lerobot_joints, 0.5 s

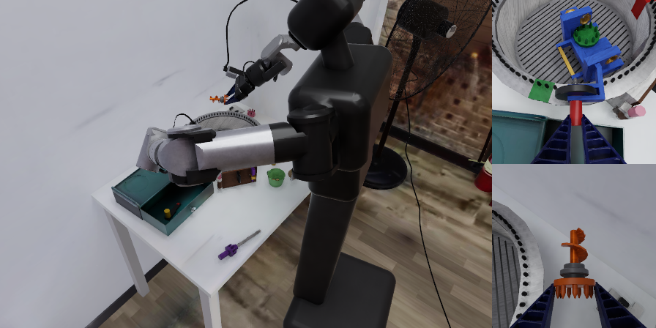R joints -79 -80 106 -98 2 11 6, 511 -307 136, 70 26 -66, 43 -90 10, 45. L joints -81 56 -97 -71 -28 -44 4, 429 74 128, -2 -70 -71, -100 4 -1, 14. Camera -151 858 1044, 31 -65 -70, -90 -44 1
{"right_j1.pos": -78.5, "right_j2.pos": -79.9, "right_j3.pos": 106.4, "right_j4.pos": -97.7, "right_j5.pos": 1.7, "right_j6.pos": 10.8, "right_j7.pos": 5.9, "right_grip.pos": 43, "left_j1.pos": -81.0, "left_j2.pos": 55.5, "left_j3.pos": -97.0, "left_j4.pos": -71.3, "left_j5.pos": -27.6, "left_j6.pos": -44.0, "left_j7.pos": 4.0, "left_grip.pos": 13}

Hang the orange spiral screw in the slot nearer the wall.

{"right_j1.pos": -77.7, "right_j2.pos": -84.0, "right_j3.pos": 99.0, "right_j4.pos": -118.1, "right_j5.pos": -8.7, "right_j6.pos": 33.3, "right_j7.pos": 15.5, "right_grip.pos": 0, "left_j1.pos": -81.0, "left_j2.pos": 55.5, "left_j3.pos": -97.0, "left_j4.pos": -71.3, "left_j5.pos": -27.6, "left_j6.pos": -44.0, "left_j7.pos": 4.0, "left_grip.pos": 0}
